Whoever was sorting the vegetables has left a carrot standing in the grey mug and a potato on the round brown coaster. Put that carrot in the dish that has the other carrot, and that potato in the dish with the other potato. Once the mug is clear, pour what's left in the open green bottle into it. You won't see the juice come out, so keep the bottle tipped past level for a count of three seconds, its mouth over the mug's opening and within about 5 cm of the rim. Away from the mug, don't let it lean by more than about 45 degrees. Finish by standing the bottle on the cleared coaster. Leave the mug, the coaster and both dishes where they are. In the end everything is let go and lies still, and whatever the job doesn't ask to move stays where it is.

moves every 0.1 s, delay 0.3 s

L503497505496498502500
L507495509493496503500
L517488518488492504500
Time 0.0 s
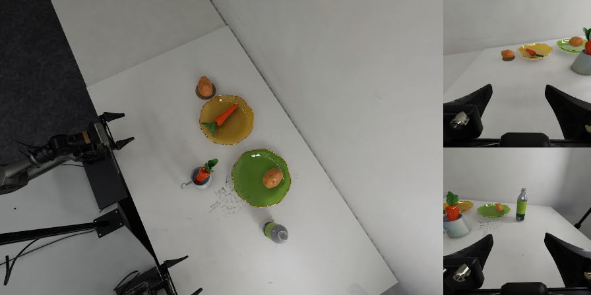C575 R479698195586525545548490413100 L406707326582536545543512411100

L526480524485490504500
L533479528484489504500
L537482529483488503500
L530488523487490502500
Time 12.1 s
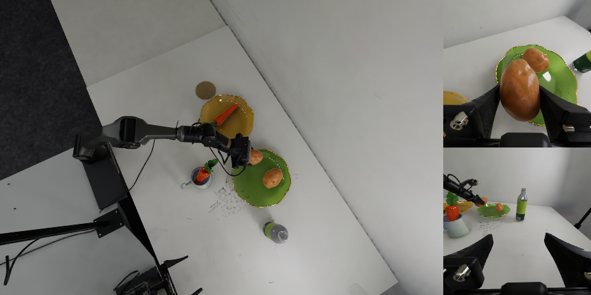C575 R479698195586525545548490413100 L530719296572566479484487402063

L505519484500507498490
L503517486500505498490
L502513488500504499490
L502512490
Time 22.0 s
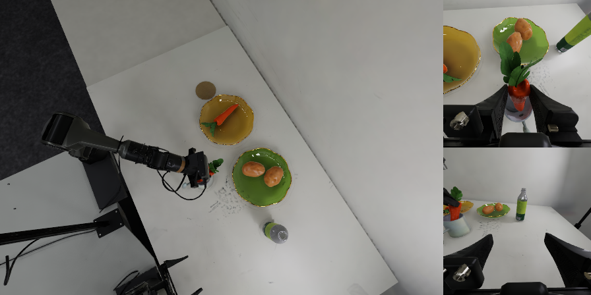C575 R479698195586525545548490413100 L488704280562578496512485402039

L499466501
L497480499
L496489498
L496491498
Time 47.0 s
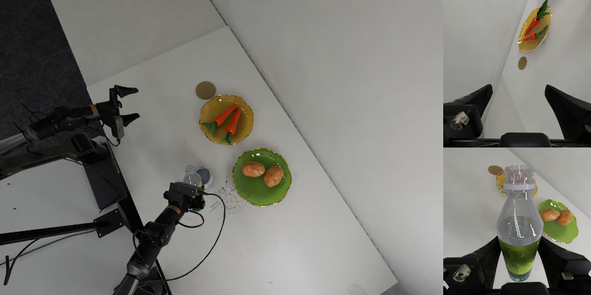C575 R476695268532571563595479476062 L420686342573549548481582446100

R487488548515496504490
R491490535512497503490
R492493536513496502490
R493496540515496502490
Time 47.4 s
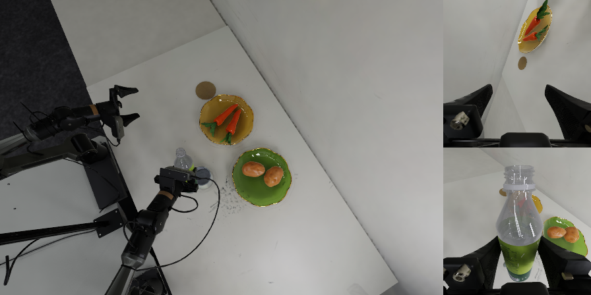C575 R471686282527562573596485478062 L420686342573549548481582446100

R492499547517496503490
R493496535513497502490
R494498534513497502490
R494501537514497502490
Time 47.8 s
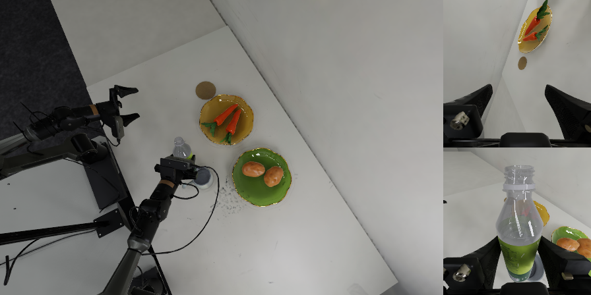C575 R469687294522555580597489481062 L420686342573549548481582446100

R494506543516496503490
R496502532513498502490
R496503530514497502490
R496506532515497502490
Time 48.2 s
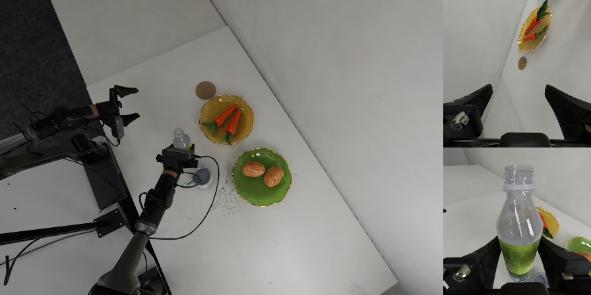C575 R467692305518548586598492484062 L420686342573549548481582446100

R495509536516496503490
R496505527513497503490
R496505521512498502490
R497504518511498502490
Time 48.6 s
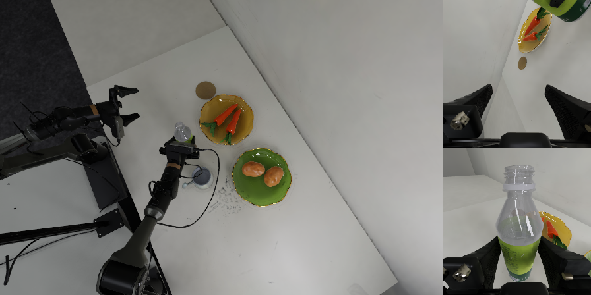C575 R467698315514539591599495486062 L420686342573549548481582446100

R497504517511498502490
R498503514510499502490
R498500511509499502490
R499495509509499501490
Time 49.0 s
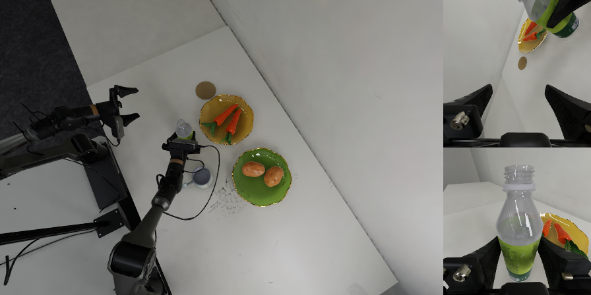C575 R466705321511533594599498489062 L420686342573549548481582446100

R499494507508500501490
R500493506507500501490
R500494505506500501490
R500495504506500501490
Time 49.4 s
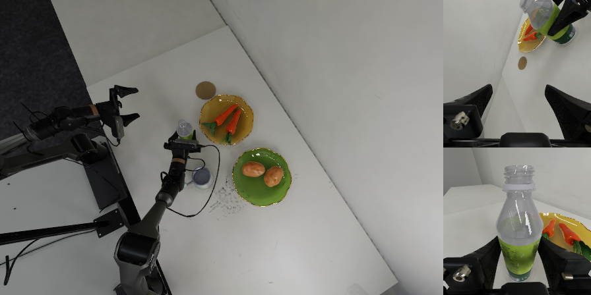C575 R465710324510529595600499490062 L420686342573549548481582446100

R500498503505501501490
R501497503504501501538
R501497502503501501538
R501497501503501501531
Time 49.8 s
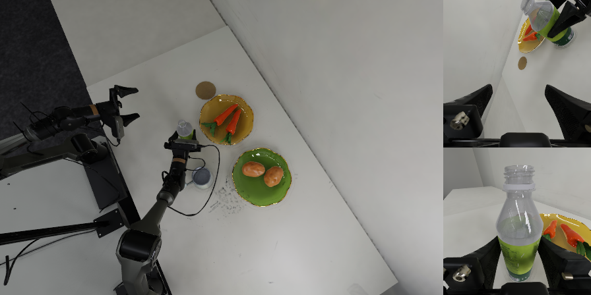C575 R465711325509526596600499491062 L420686342573549548481582446100

R501495501503501501511
R501494501503501501500
R501494501503501501500
R501495501503501501500
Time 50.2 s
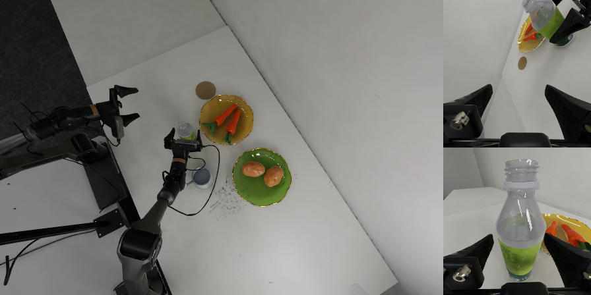C575 R465711325509526596600499491099 L420686342573549548481582446100

R500497501
hold
hold
hold
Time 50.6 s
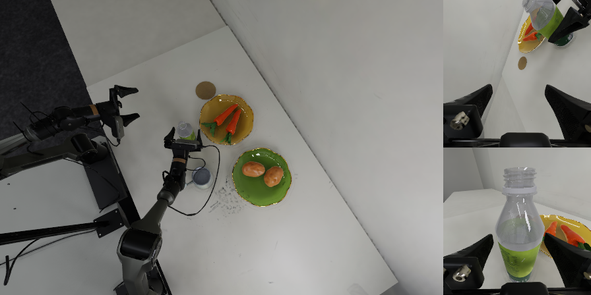C575 R465710325509524597600500490099 L420686342573549548481582446100

hold
R499499490 L504504496497500498500
R498497480 L509508493493500495500
R497493467 L514512488488500492500
R497488460 L518516485485500491500
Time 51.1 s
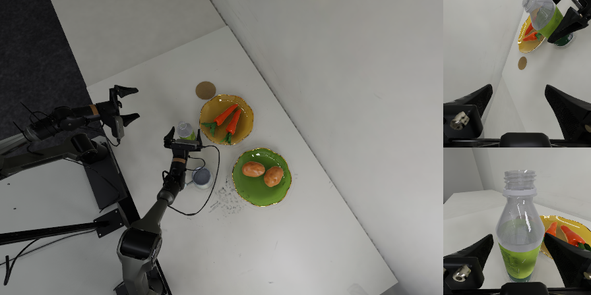C575 R465710325509523597600500490099 L420686342573548548481582446100

R499487465 L516515487486500492500
R503486464499503500500 L515514487487499493500
R505486461498505501500 L515514487487500493500
R506485457497506501500 L516515486486500492500
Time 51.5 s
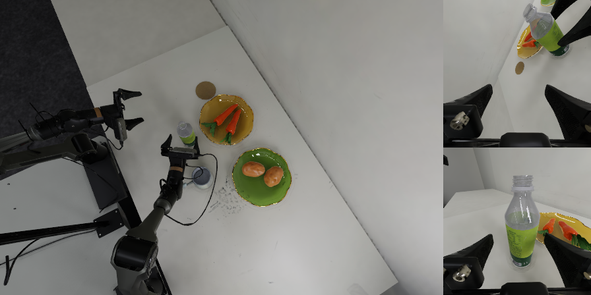C575 R463709316509524597600501491099 L424689339577547543488577437100

R510484456497507501500 L516516486485499492500
R513484457496508501500 L515515485486497493500
R511490470496506501500 L510510490491498495500
R507497483497503501500 L506506495495499498500
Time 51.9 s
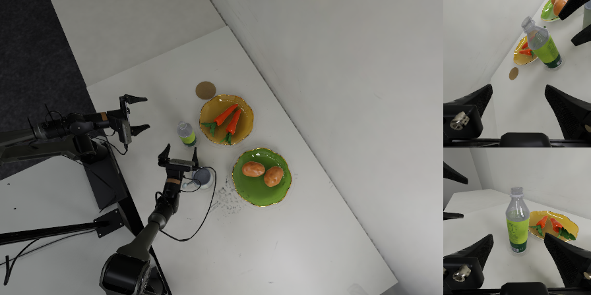C575 R463704303513525596599501487099 L429693334580546538495568427100

R504502492 L503504498
R502504494 L502504498
R501503495 L502503498
R501503495 L501503498
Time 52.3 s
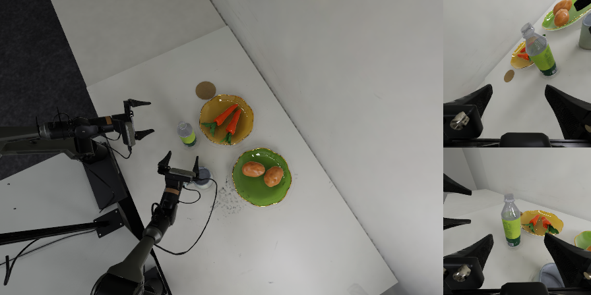C575 R466700295518527595598502481099 L432695332582545536502561421100

R501502497 L501503498
R501501498 L501502498
hold
hold
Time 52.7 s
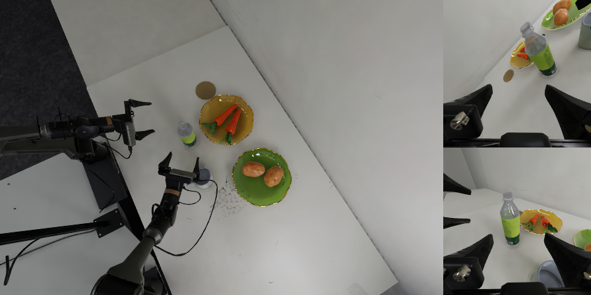C575 R466700294518528594598502481099 L432696332582545536501561421100

hold
hold
R504496490500502500500 L503503497496499498500
R508491480500504500500 L507506494493499496500
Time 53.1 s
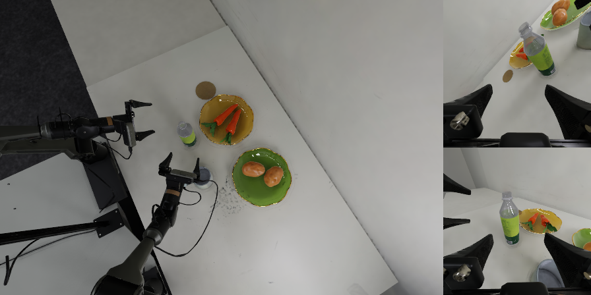C575 R466700294518528594598502481099 L432696331582546535500561420100

R513486470499507500500 L510508490490498494500
R516484466499508499500 L512508488488498492500
R517484465499509499500 L512507488488498492500
R518485464500509499500 L513508488488498491500
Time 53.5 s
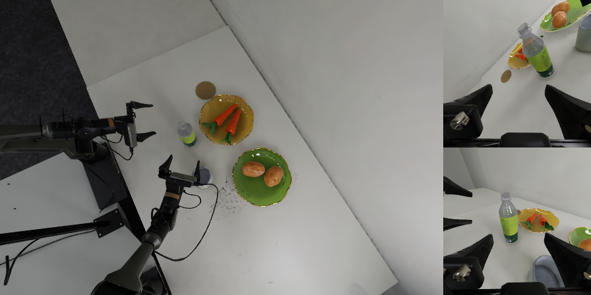C575 R467699290520528594598502479099 L434698330582546534502557418100

R518485463500509499500 L514508487488499491500
R517485463500509499500 L514508487487498491500
R517485463499509499500 L514507487486499490500
R517485462499510499500 L513508488486499490500
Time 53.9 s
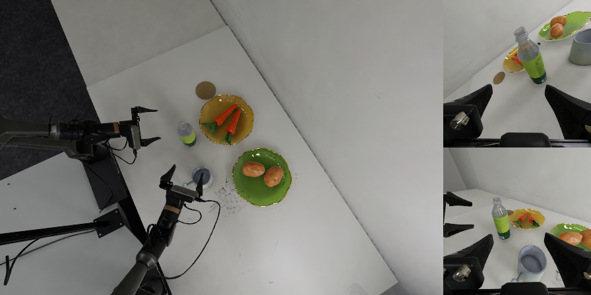C575 R472693278528528592595501470099 L438701326585543530508545411100

R516485462500510500500 L513508489486500490500
R516485462500510499500 L513506489486501490500
R515487464500509499500 L512504491486501491500
R513489469500508499500 L510503493488501492500
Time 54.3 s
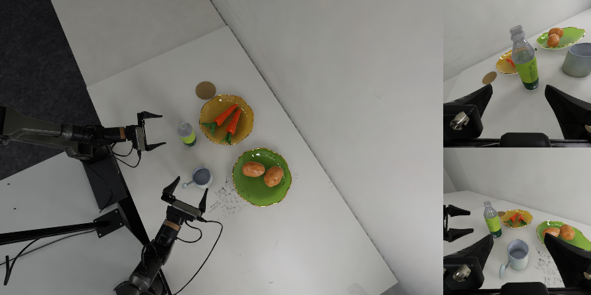C575 R478687266538528588592500461099 L442706322588540525514530405100

R510491475500507500500 L508503495490500493500
R508493480500506500500 L506502499492500494500
R507494483500505500500 L505501501494500495500
R506496486499504499500 L504500501495500496500
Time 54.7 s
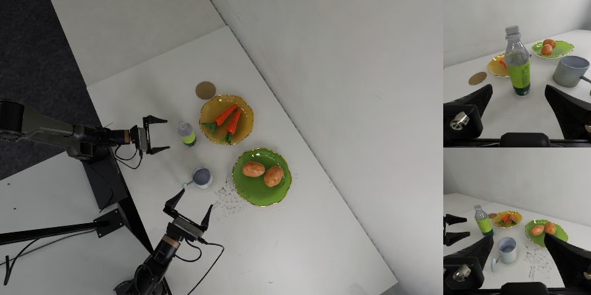C575 R482682254547527584588499452099 L446708318592536518514514402100

R505497489499503500500 L503500501496500497500
R504498491500503500500 L502500502497499498500
R504498491 L501500502497499498500
R503497492500502500500 L501500502497499498500
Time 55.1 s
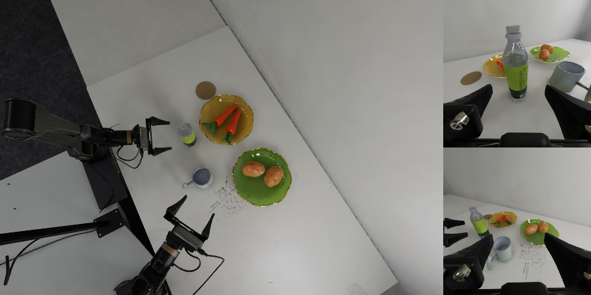C575 R484680248551526582585499447099 L448709317593532515514506401100

R503497492500503500500 L502500502497499498500
R502498494 L501500503
R502499497 L501499503
L500499503
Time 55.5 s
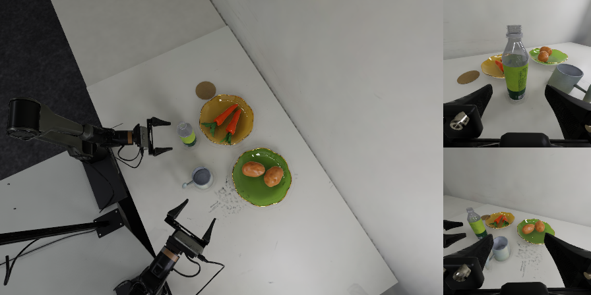C575 R485679245553526581584499445099 L449709317594531514514502401100

L500499503
L500499503
L500498503
L500499503
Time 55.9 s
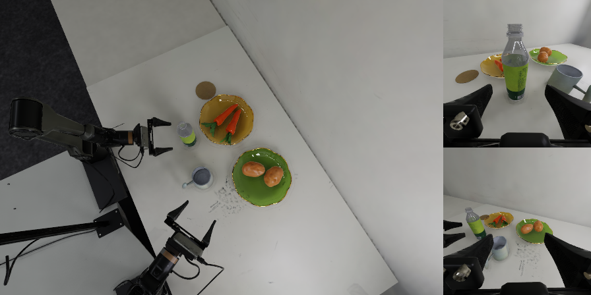C575 R485678244554526580583498444099 L449710317594531514515500401100

L500499502
hold
hold
hold
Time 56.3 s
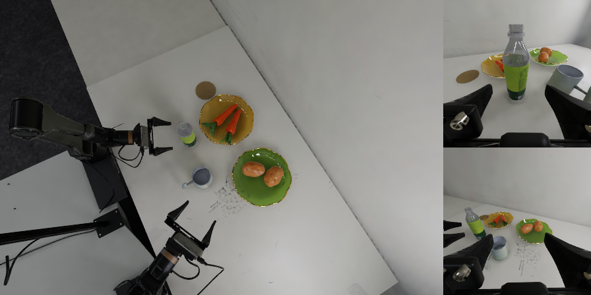C575 R486678244555526580583498444099 L449709317594531514515500401100

L508500503500500499500
L516502505
L528503508500499498500
L535503508500499497500
L536505508
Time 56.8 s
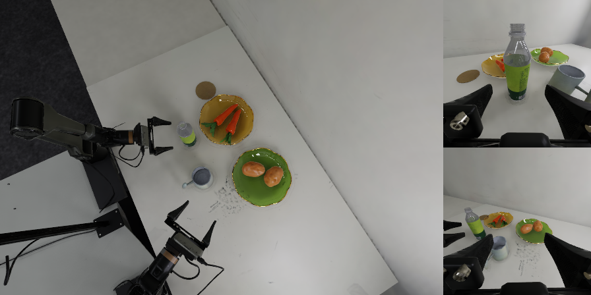C575 R486678244555526580583498444099 L450710318594531515516500401100

L534506507
L529505506
L525505505
L516503503500499499460
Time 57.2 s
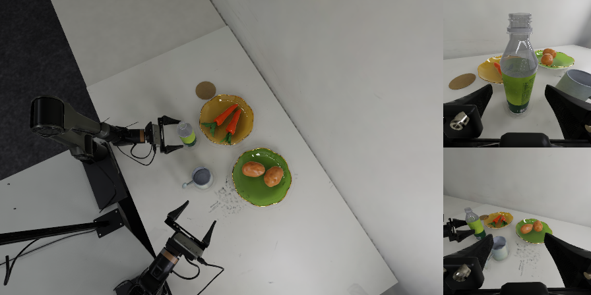C575 R486678244555526580583498444099 L460712320594530515516500401100

L508502502500499500460
L503500501500499500460
L502498501500500499460
L502498501500500500460
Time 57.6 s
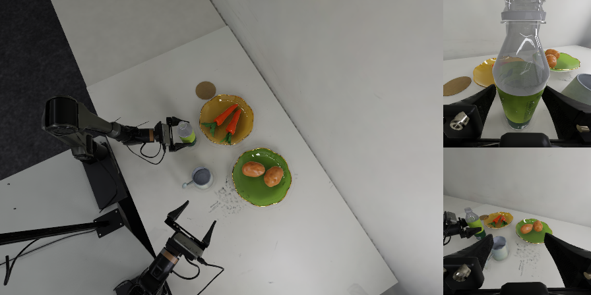C575 R486678244555526580583498444099 L467714321594529515516500401076

L502498500500500500460
L502499500500500500460
L502490502
L503481505
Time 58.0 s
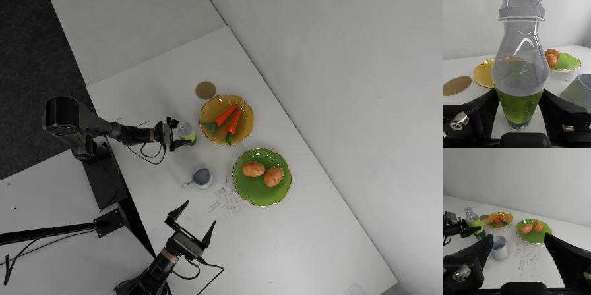C575 R486678244555526580583498444099 L467714322594529515516500401062

L502471507
L502464509
L501474506
L500485503
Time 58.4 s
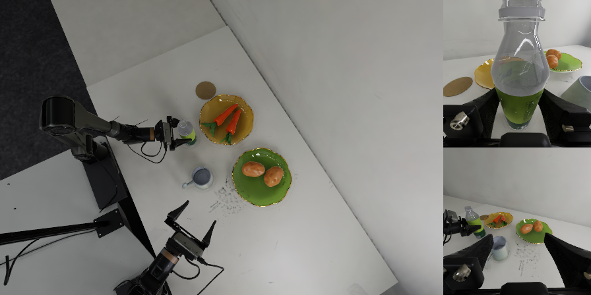C575 R486678244555526580583498444099 L468712323594530516517500401062

L500494500
L500495500
L500495501
L500494501
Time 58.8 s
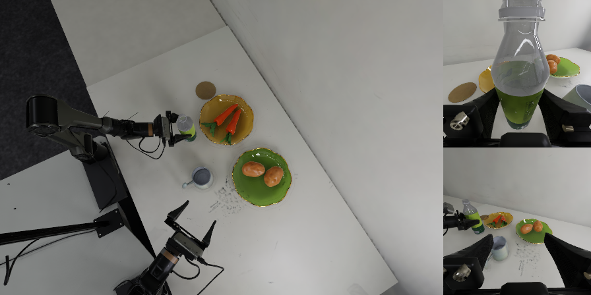C575 R486678244555526580583498444099 L468706324594530516516500401062

L500495500
L501496500
hold
hold
